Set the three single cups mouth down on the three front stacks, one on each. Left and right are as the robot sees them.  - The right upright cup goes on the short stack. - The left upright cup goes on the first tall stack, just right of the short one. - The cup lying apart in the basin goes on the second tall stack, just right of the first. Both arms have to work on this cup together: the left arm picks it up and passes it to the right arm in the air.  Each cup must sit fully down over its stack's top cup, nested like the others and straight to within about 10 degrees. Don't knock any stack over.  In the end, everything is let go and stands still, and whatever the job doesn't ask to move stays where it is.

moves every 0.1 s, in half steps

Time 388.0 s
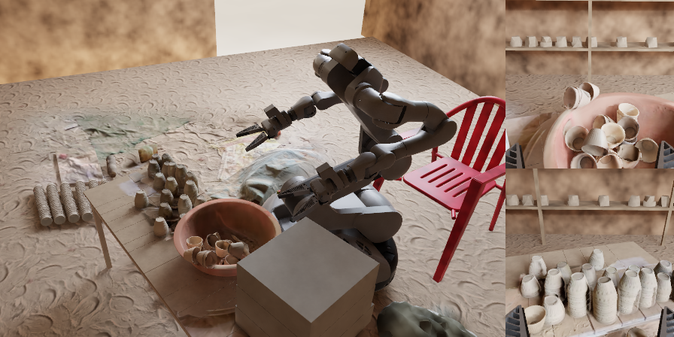C535 R479773692412538470467500594119e637721727 L520769571411534470467498594119e675719622

R496510492499500502460
R493520482499498502460
R482538464498496506464
R476552449498494509488
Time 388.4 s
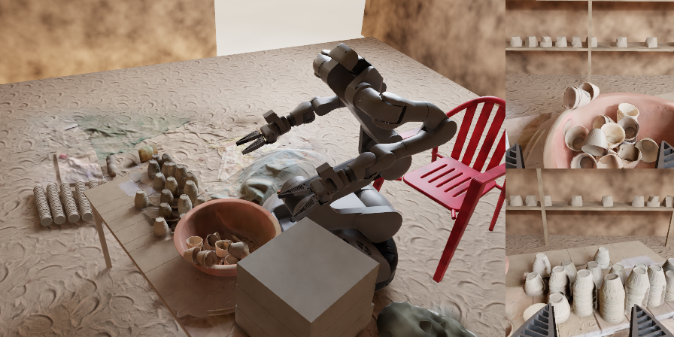C535 R477780687412536468465500594066e634726726 L520769571411534470467498594119e675719622

R467570434497494510495
R462578425494492511500
R460580421493492512500
R461580420495492514500
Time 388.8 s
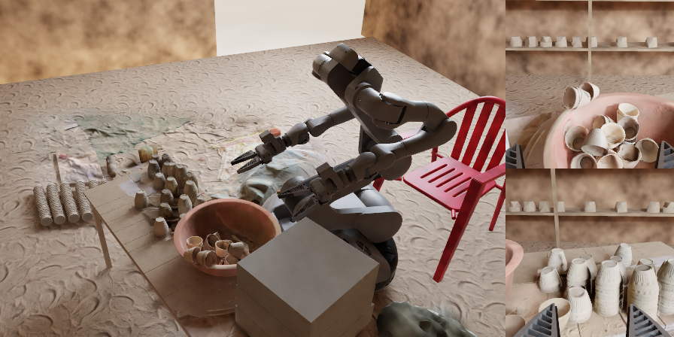C535 R471797672412529462460501592063e624741723 L520769571411534470467498594119e675719622

R459580418495492514500
R458578420495492514500
R461568430496494512500
R465558438497494510500
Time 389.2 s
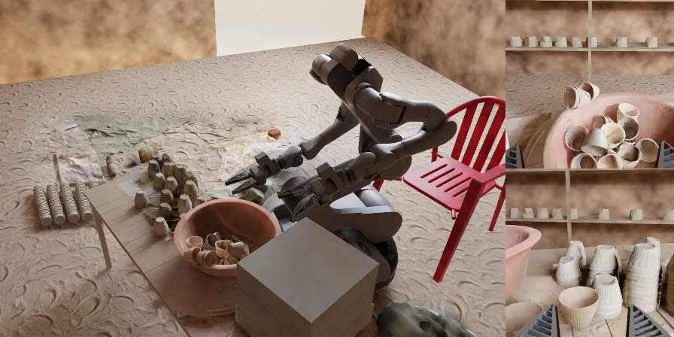C535 R465814657412521457456500590063e611753717 L520769571411534470467498594119e675719622

R472538454497496508500
R480524467498498506500
R491508483
R495500494
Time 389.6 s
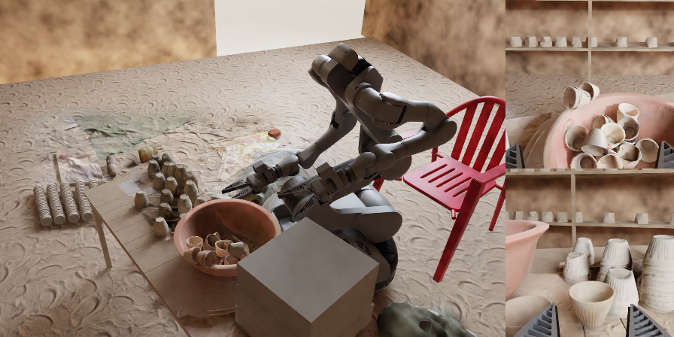C535 R462819652412518455455500589063e604758714 L520769571411534470467498594119e675719622

R497496498
R498496499
R500496497
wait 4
R492506497498500503500
R485514493497500508500
R471532485492502514500
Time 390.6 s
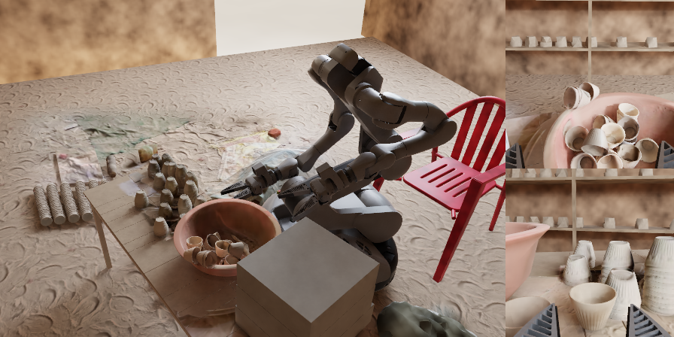C535 R460821651412514455455500589063e599760712 L520769571411534470467498594119e675719622

R459540481490502520500
R453534476491502518500
R450524477492502514500
R455510476494500508500
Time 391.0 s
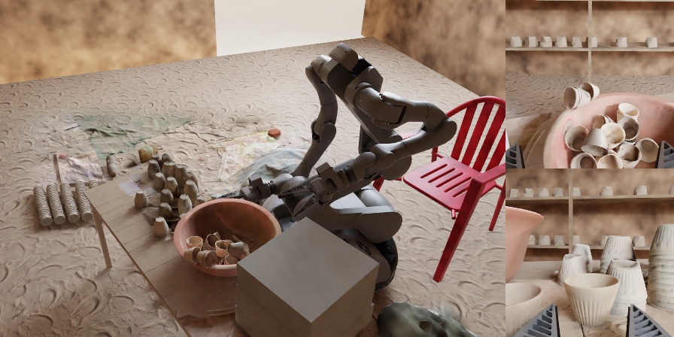C535 R453828647410502456456500590063e578766703 L520769571411534470467498594119e675719622

R460500480
R467500484
R471502488
R479502491
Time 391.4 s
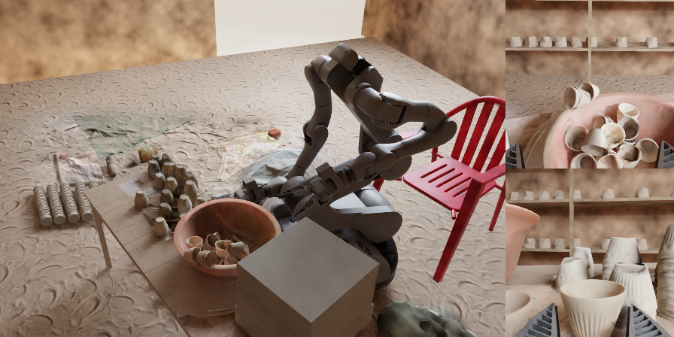C535 R447828644410501455455500590063e569767699 L520769571411534470467498594119e675719622

R486502495
R494502498500500500495
R497502500500500500495
R500502500500500500492
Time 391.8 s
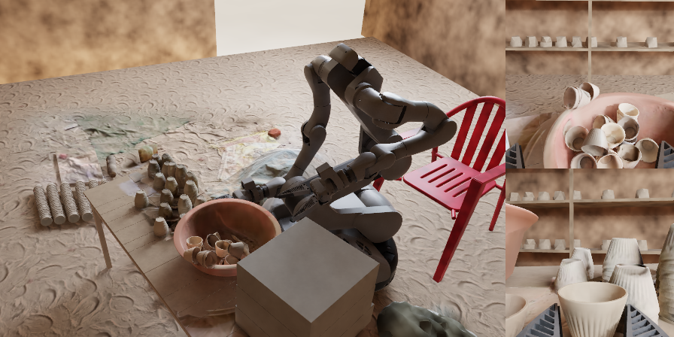C535 R445828643410500455456500590057e567767698 L520769571411534470467498594119e675719622

R500502500500500500492
R502502501501500498492
R502502501501500498492
R506508502501500498495
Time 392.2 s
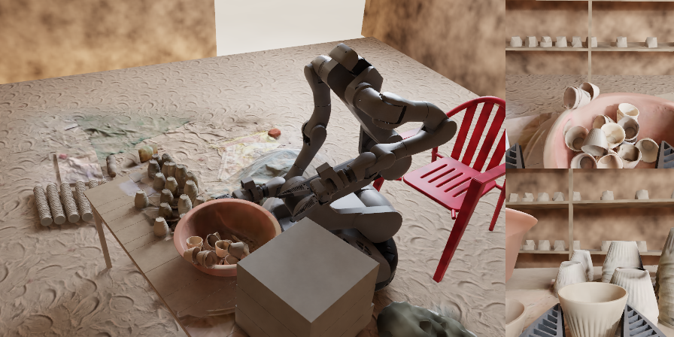C535 R445827643410500456456500590053e568767699 L520769571411534470467498594119e675719622

R503508502501500498495
R500502500500500500506
hold
hold
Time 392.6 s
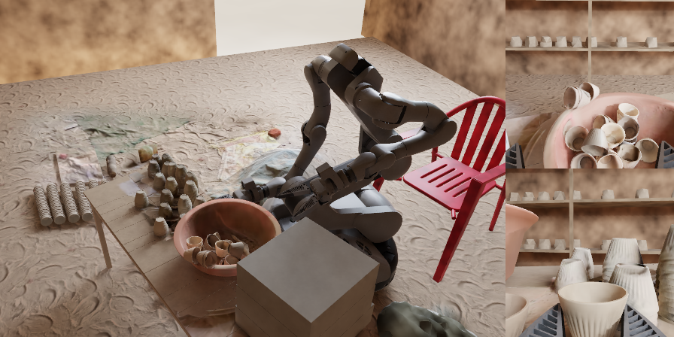C535 R446828643410500456456500590053e568767699 L520769571411534470467498594119e675719622

hold
hold
R499496502
R499490504
R503478512
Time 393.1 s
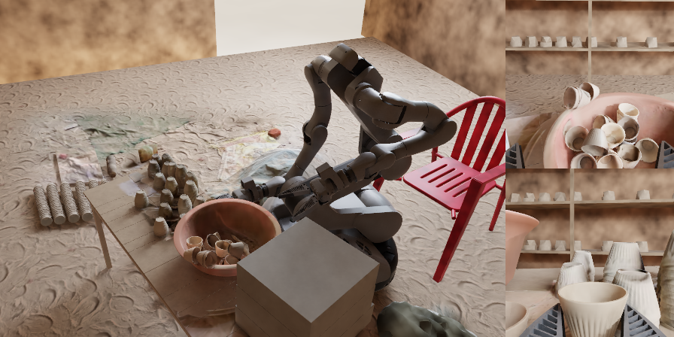C535 R445825643411500455455500589053e570767700 L520769571411534470467498594119e675719622

R505472519
R507462523504502501500
R507454523506502502500
R506454522524502511500
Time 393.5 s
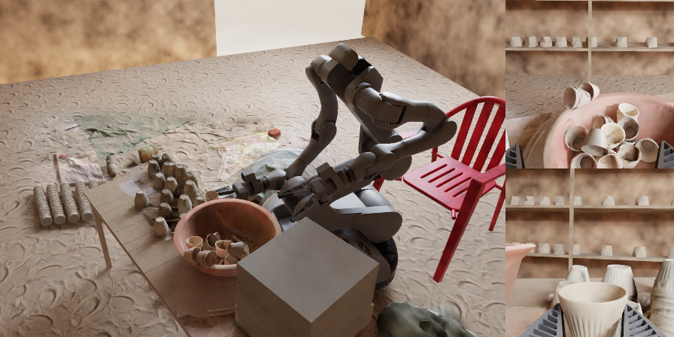C535 R446816645411500455455494589053e581766705 L520769571411534470467498594119e675719622

R505460519541502519500
R503470522556502525500
R501480518567502531500
R498484519570504534500
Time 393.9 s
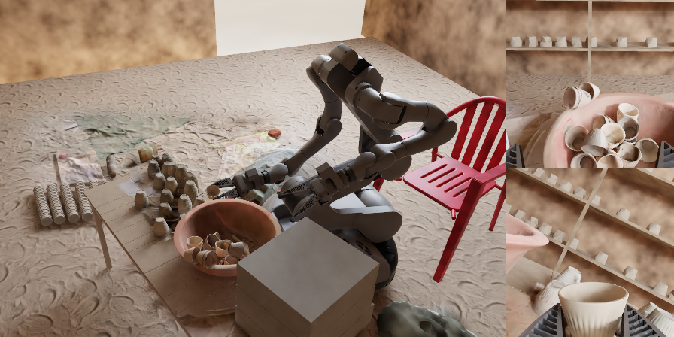C535 R446810647410500456462449577053e587765711 L520769571411534470467498594119e675719622

R499482517570504534500
R500480513570502534500
R499480514569502535500
R499482514569502535500
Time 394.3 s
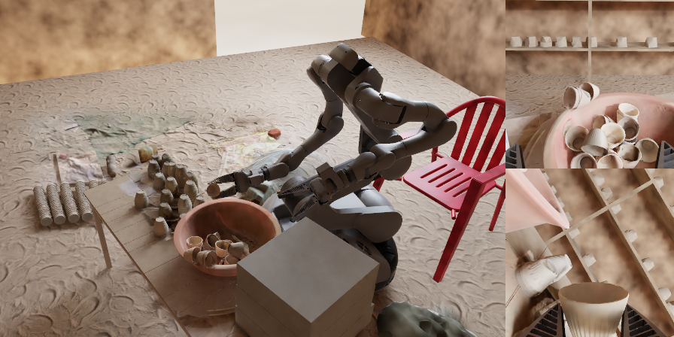C535 R446807649410500456481410540053e590764716 L520769571411534470467498594119e675719622

R497484513570502534500
R491486511570502534500
R487490510570502534500
R481492508570504534500
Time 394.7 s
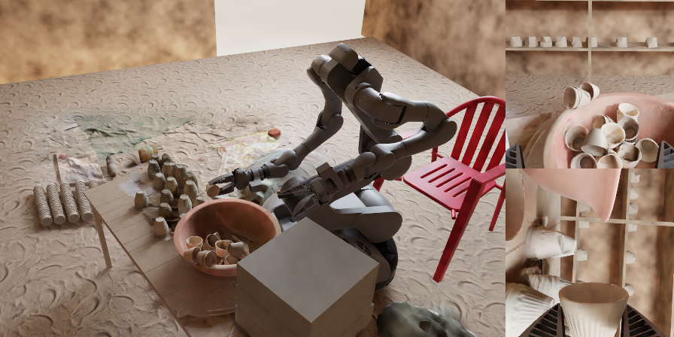C535 R445805650410501457505401489053e591764720 L520769571411534470467498594119e675719622

R474490508570504536500
R474494508569502535500
R474494508570502534500
R474494505570502534500
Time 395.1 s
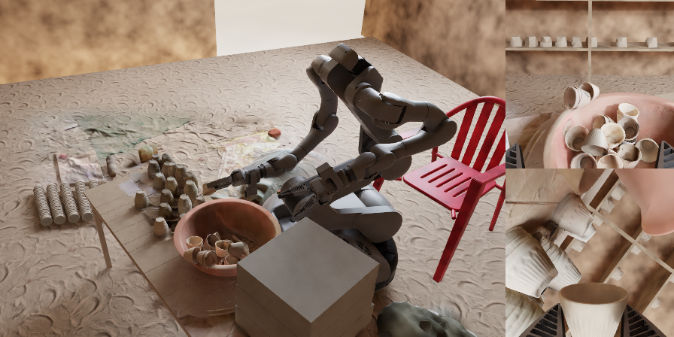C535 R441805650410500457528424441053e586765722 L520769571411534470467498594119e675719622

R472492507569502535500
R474496505569502535500
R475498503568502532500
R474508501561502529500
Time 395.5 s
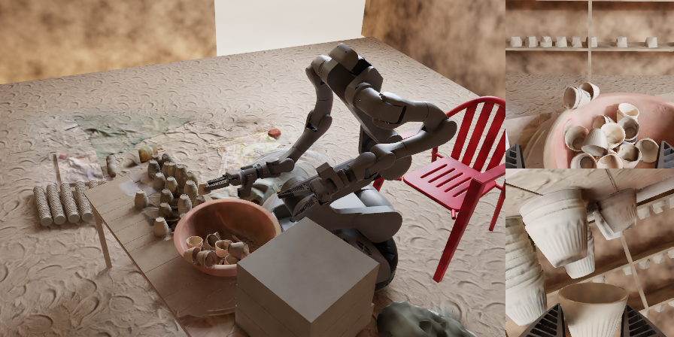C535 R436805651409499458540471413053e579767724 L520769571411534470467498594119e675719622

R474518498556500525500
R478520496539500518500
R482516497526500512500e460502520
R491508498514500505500e471500521
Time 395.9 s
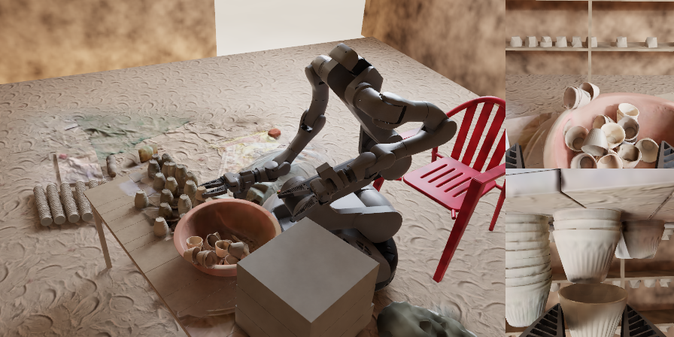C535 R434809649409500458542498409053e573767725 L520769571411534470467498594119e675719622

R488492506
R493494502
R495498504
R495498504
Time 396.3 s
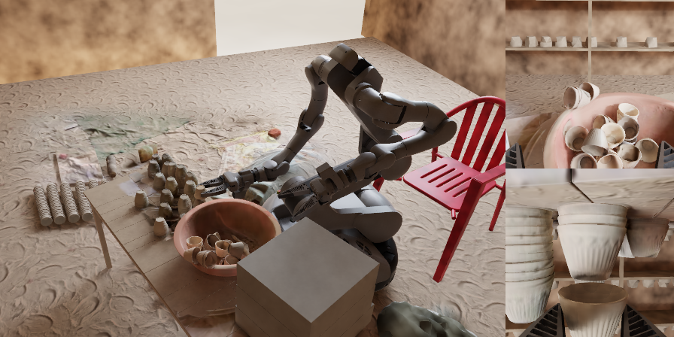C535 R433808649409500458542500409053e572767726 L520769571411534470467498594119e675719622

R496498502
hold
hold
hold
R500504500
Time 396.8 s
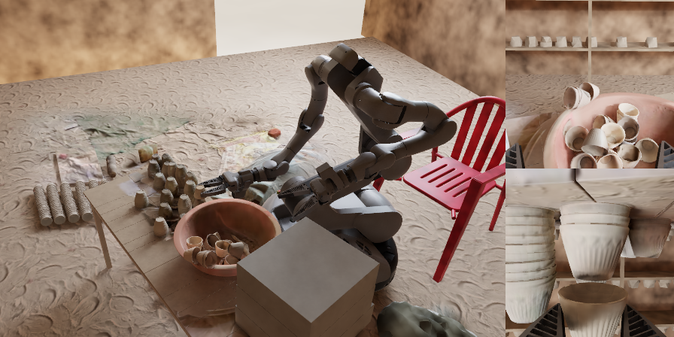C535 R433808650409500458542500409053e571767726 L520769571411534470467498594119e675719622

R500510500
R500522500
R501530496e468502498
R503532492e463502499
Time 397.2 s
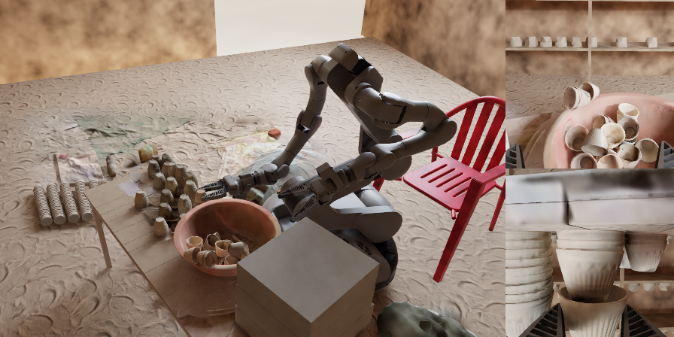C535 R433814649409501458542500409052e568768725 L520769571411534470467498594119e675719622

R492524504
R494520501
R501520496
R504512495e479500501
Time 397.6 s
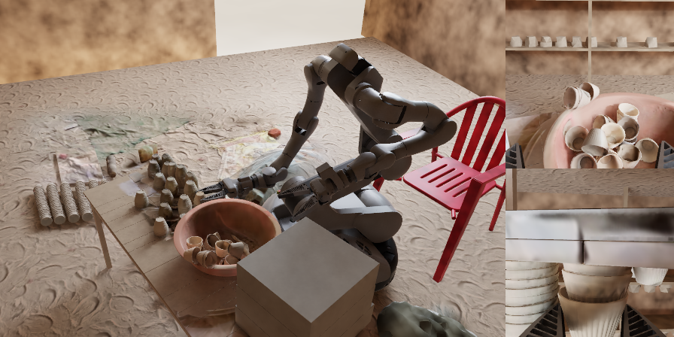C535 R433818650409500458542500409052e564768723 L520769571411534470467498594119e675719622

R504508495e478498509
R496500502499500502514
R498498503499500502511
R503500500498500499506
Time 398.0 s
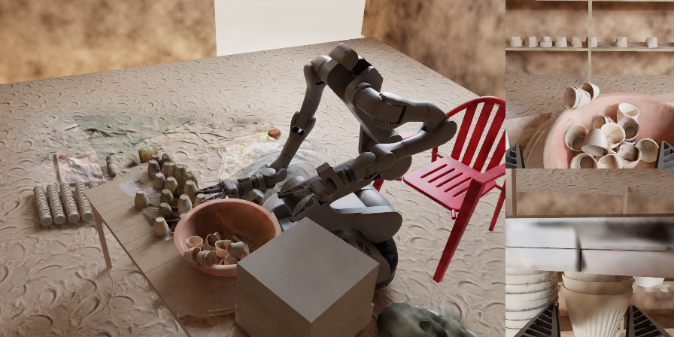C535 R432818650409499458542500409062e562768724 L520769571411534470467498594119e675719622

R505502496
R505504496
R506508499
R504508501
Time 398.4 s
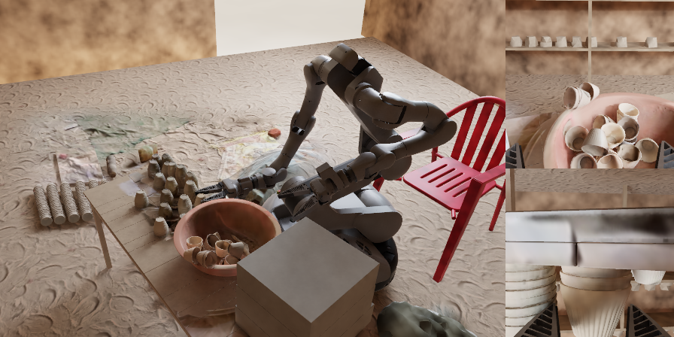C535 R432818650409499458542500409062e562768724 L520769571411534470467498594119e675719622

R504506501
R503502500
hold
hold
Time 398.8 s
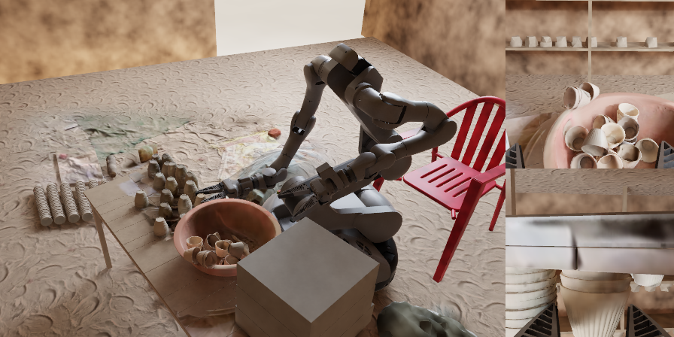C535 R432818650409500458542500409062e563768724 L520769571411534470467498594119e675719622

hold
R512498504
R521496509
R544492518
R561488526
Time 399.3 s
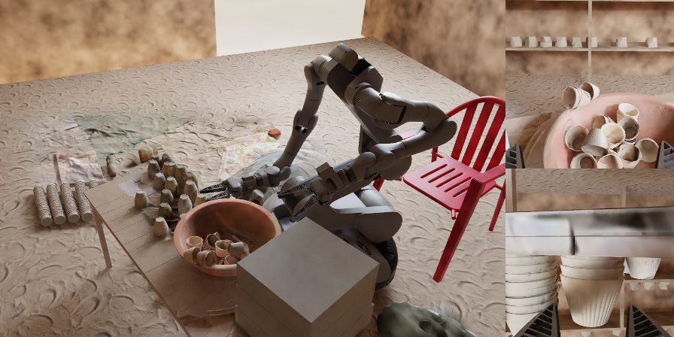C535 R438817652409500458542499409062e566767729 L520769571411534470467498594119e675719622

R574492519502496501515e529484565
R579492512502492501515e521480564
R576486496500486503509
R581488479499482502500
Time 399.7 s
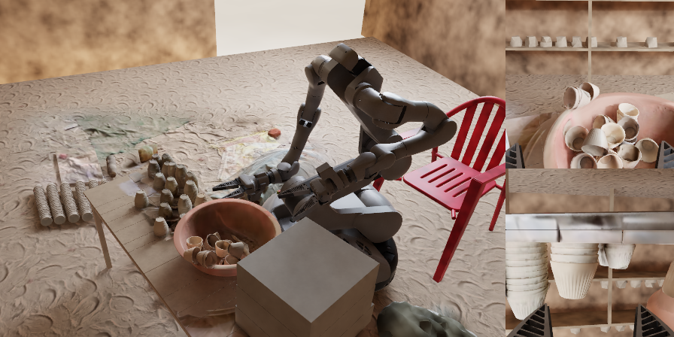C535 R454816652412500452548500412077e572764740 L520769571411534470467498594119e675719622

R584492469500480500500
R584492466500480500500
R579494470499480502500
R573494470499482502500e499488527
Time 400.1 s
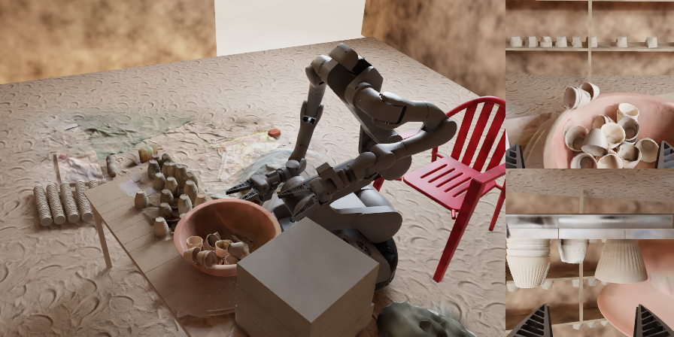C535 R471815645420500440560500420077e575761745 L520769571411534470467498594119e675719622

R551494479499488502500e492490524
R527486488500492503500
R505484494
R500492497
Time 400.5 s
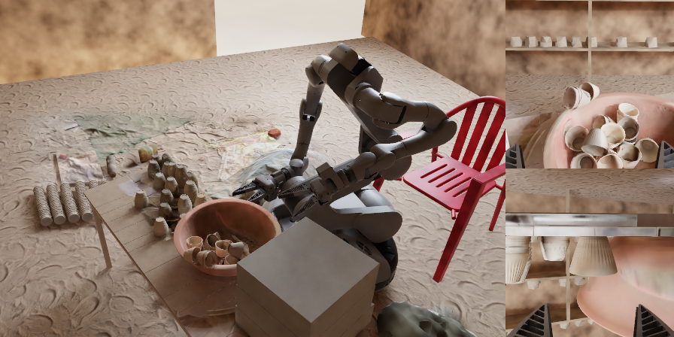C535 R477814643423500436564500423077e574760748 L520769571411534470467498594119e675719622

hold
hold
R496506495
R490514490
R475528481
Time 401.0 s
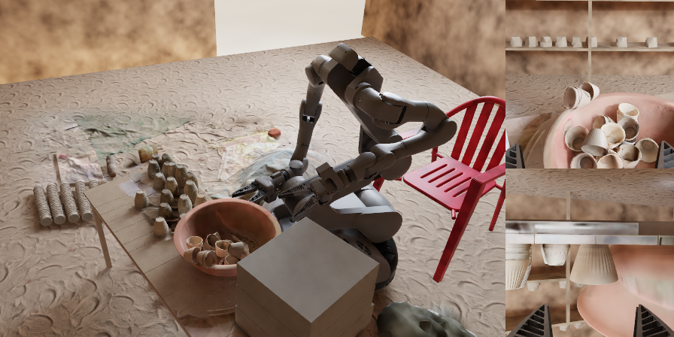C535 R476818642423501436564501423077e574761746 L520769571411534470467498594119e675719622

R468540470
R461538465
R500500500500500500500
R500500500500500500500
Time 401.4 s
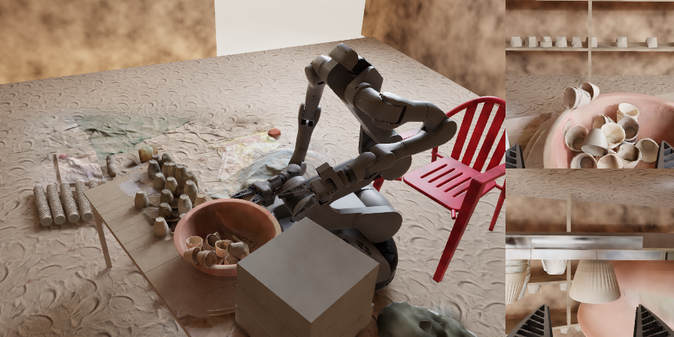C535 R474821641423501436564500423077e572763742 L520769571411534470467498594119e675719622

R505518504
R494512498
R495492496
R496492499
R496492499
R492494497497498500500
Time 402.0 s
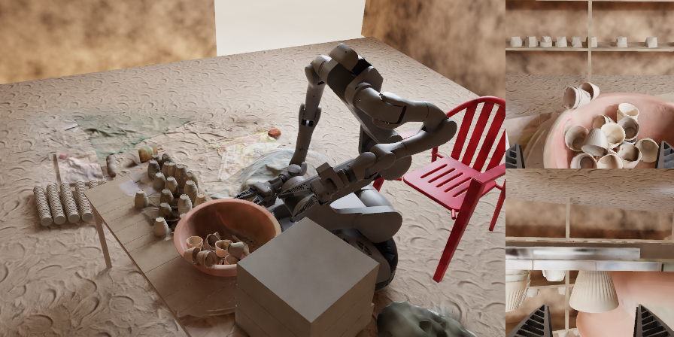C535 R474823641423502436564501423077e572763741 L520769571411534470467498594119e675719622

R491496496497496500500
R486502495498490503500
R483506492498486503500
R482500497499492502500
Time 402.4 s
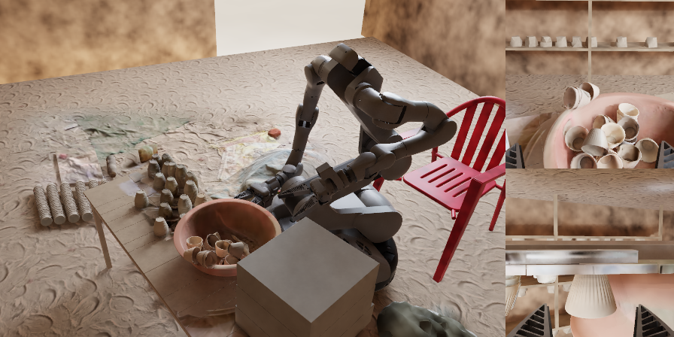C535 R472824640428501431569500428077e568764739 L520769571411534470467498594119e675719622

R484500495499494502500
R486504492499492502500
R482504491498492503500e466506482
R481502488498494503500e470506480
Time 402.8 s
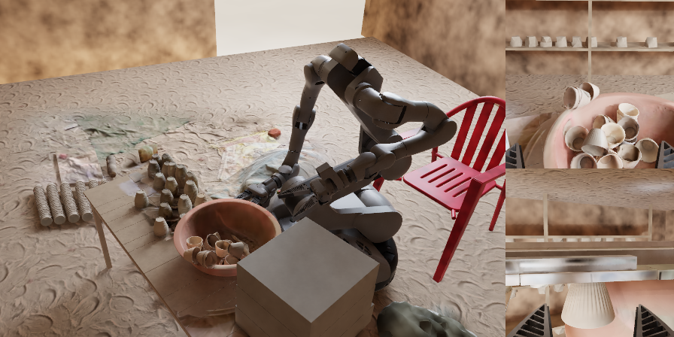C535 R471826638432500427573499432077e564765737 L520769571411534470467498594119e675719622

R473498489
R478500486
R484502485
R485502486
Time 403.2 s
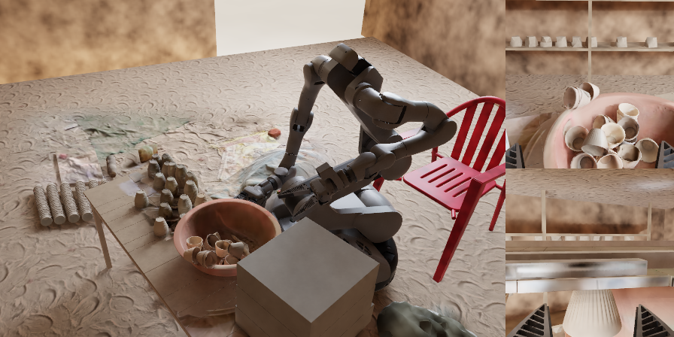C535 R467826635432499426574500432077e561766733 L520769571411534470467498594119e675719622

R485502486
R484500485
R484500485
R485502486
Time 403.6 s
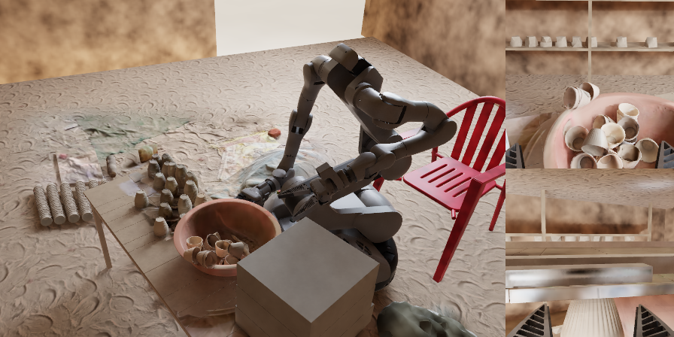C535 R464827632432499426574500432077e560767729 L520769571411534470467498594119e675719622

R487500487
R487498490
R489498491
R490500493
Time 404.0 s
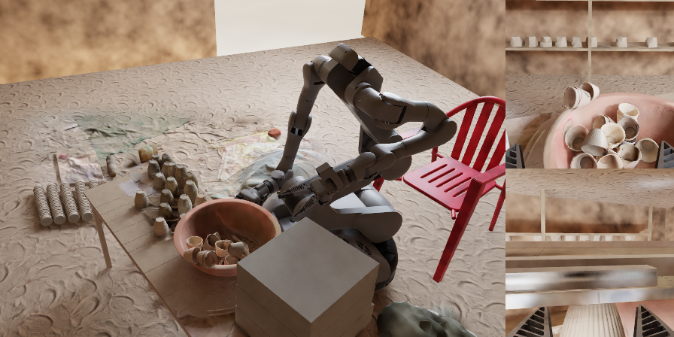C535 R462827630432498426574500432077e559768726 L520769571411534470467498594119e675719622

R490502493
R490502493
R492498494
R497498498500498500495
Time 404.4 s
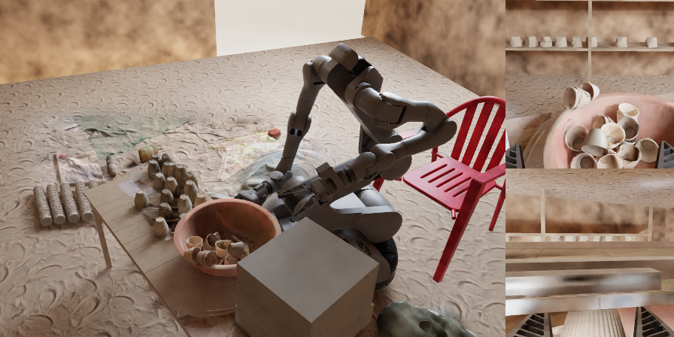C535 R461827629432498426574500432076e558768725 L520769571411534470467498594119e675719622

R498500499500498500495
R497500500500500500492e505502494
R497500500500500500492
R503506502501500498492
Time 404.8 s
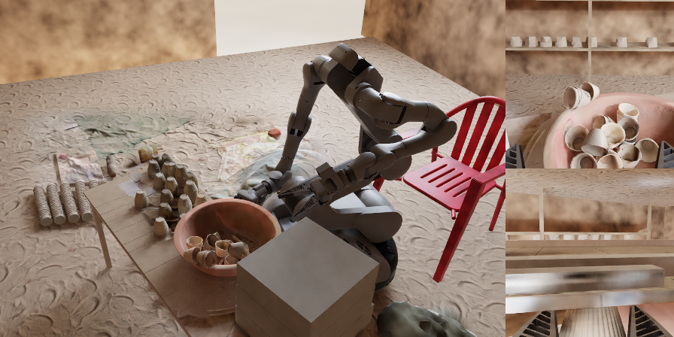C535 R461826629433498426574500433064e558768724 L520769571411534470467498594119e675719622

R502504501500500500492
R502504501500500500492
R500498500500500500492
R496496502500500500492
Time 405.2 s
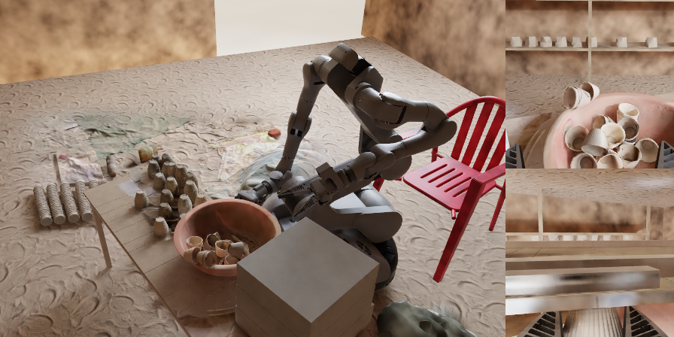C535 R461827629433498426574500433056e559768724 L520769571411534470467498594119e675719622

R498502503500500500495
R499502502500500500495
R497496500500502500506
R497496500
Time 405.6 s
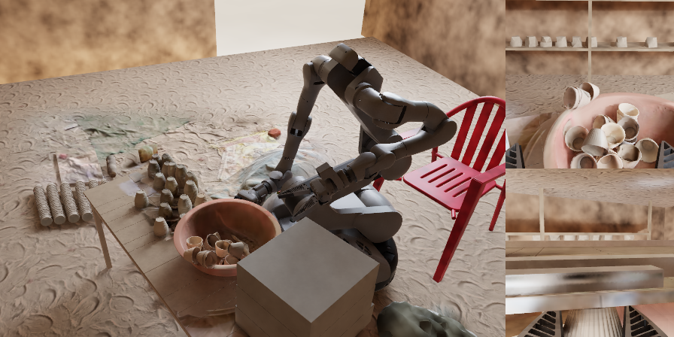C535 R461827629433498426574500433056e559768724 L520769571411534470467498594119e675719622

hold
hold
hold
hold
hold
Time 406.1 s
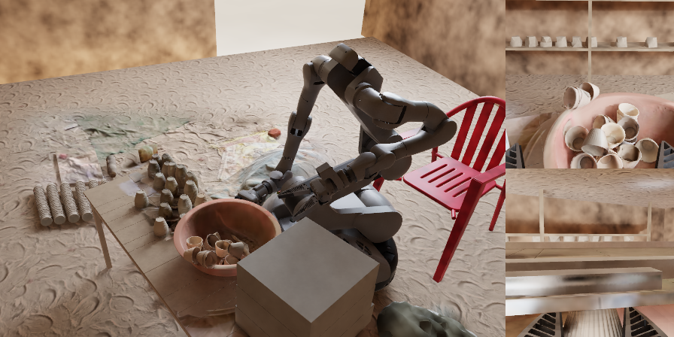C535 R461827629433499426574500433056e559768725 L520769571411534470467498594119e675719622

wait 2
R501490506
R501480508
R503464525492502491500
R505452536485504483500
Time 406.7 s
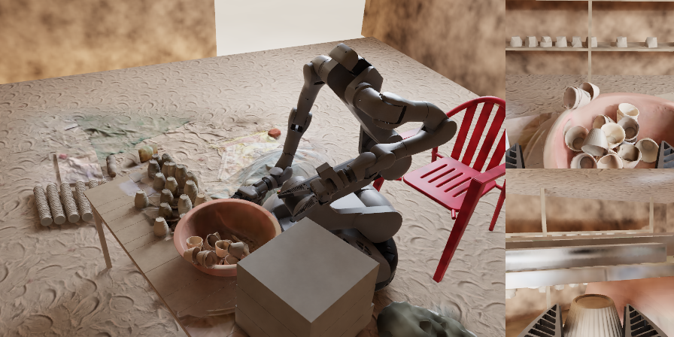C535 R461821632431498427573494432056e560766734 L520769571411534470467498594119e675719622

R507454550470506470500
R506460558457510457500
R504462551447512454500
R499460544441512455500
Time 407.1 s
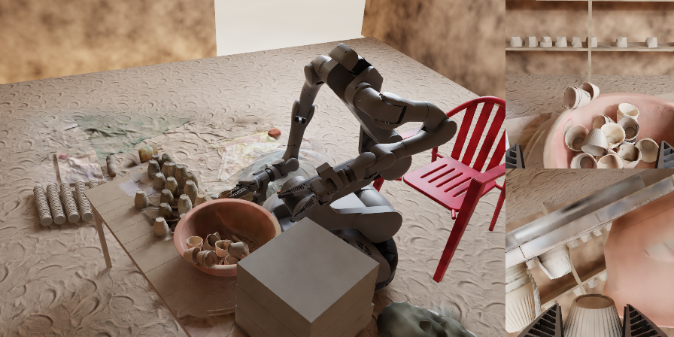C535 R460813643425497434558451435056e565762746 L520769571411534470467498594119e675719622

R489458537437512457500
R486460532439512458500
R487464527437512457500
R487464527437512457500
